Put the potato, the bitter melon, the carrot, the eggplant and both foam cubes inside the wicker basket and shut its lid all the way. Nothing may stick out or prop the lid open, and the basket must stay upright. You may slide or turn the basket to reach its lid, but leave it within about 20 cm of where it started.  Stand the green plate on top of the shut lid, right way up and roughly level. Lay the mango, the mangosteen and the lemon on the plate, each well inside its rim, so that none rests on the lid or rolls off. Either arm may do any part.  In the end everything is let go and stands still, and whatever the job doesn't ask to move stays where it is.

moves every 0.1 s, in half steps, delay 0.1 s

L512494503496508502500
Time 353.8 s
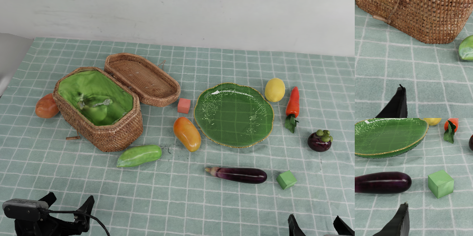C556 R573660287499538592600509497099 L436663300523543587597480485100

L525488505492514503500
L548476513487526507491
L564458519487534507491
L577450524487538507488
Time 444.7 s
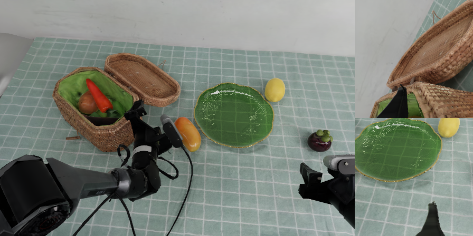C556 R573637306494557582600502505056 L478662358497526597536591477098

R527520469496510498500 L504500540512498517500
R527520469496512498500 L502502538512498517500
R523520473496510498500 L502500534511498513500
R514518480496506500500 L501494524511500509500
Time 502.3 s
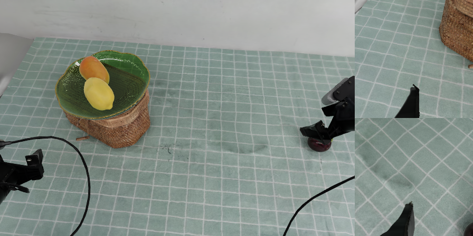C556 R588650345461581545577501564092 L411641316489557581599499514080

R555524486497496494500
R547520487497496494500
R541518488498496496500
R543518487
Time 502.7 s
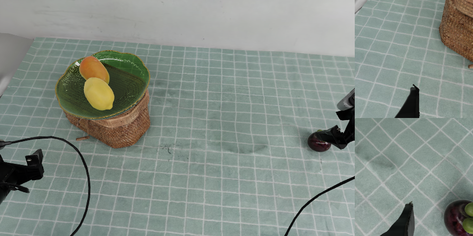C556 R597653344463582545576499564092 L411641316489557581599499514080

R539520488496498496500
R525514489
R519512490
R517512490
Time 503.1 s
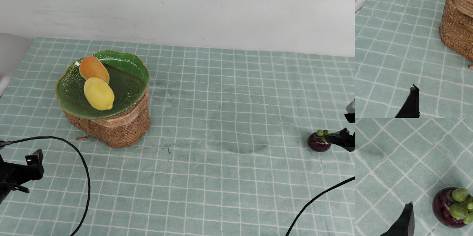C556 R602655343465582545577498564092 L411641316489557581599499514080

R519512490
R519512490
R519512490
R519512490498496498500
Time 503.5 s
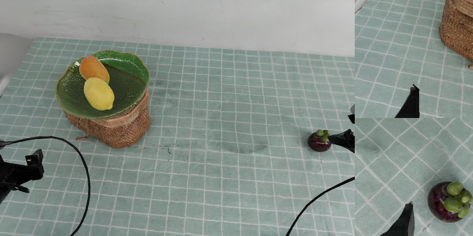C556 R604656343465582544577498564092 L411641316489557581599499514080

R513510491
R507508491
R503508492
R501508492
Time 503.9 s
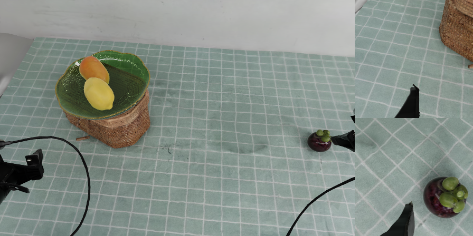C556 R606656342465583544576498565092 L411641316489557581599499514080

R501506494
R500504496
hold
hold
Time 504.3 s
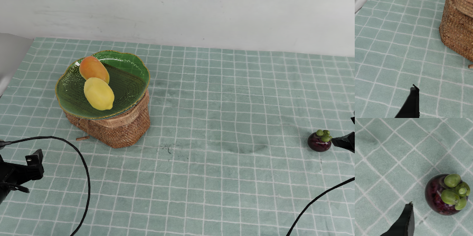C556 R606657342465583543576498565092 L411641316489557581599499514080

hold
R496520504
R493538511500502498500
R488558517
R487568526502504496500
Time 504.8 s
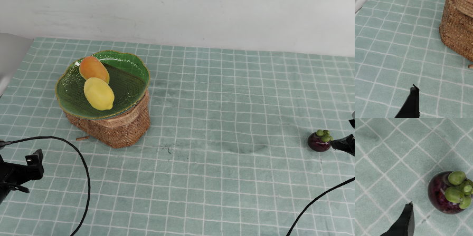C556 R606662341465584542575499566092 L411641316489557581599499514080

R483570530504504496500
R483564530504504498500
R487546526504504498500
R488538521
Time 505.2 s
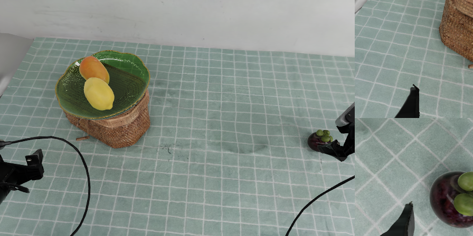C556 R604673345467584542576497565092 L411641316489557581599499514080

R490530519
R490530517
R492526515502504500500
R494520515
